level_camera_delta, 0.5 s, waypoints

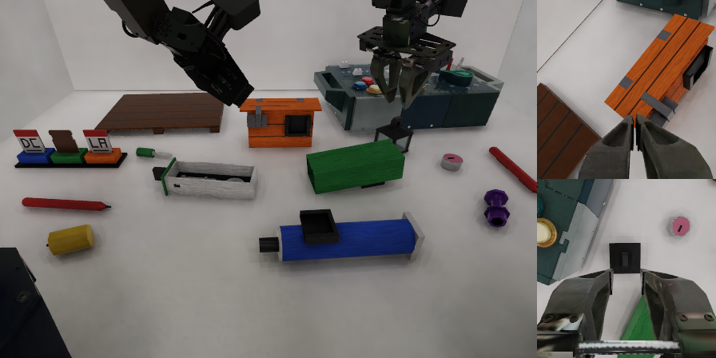R 223 215 520, 23 97 12, 49 -1 -87, 29. L -54 197 527, 39 63 68, 65 33 -68, 0. Camera 324, -1 60 80, 100 1 0

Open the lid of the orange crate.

R499500500501499501499 L485540496496494469500
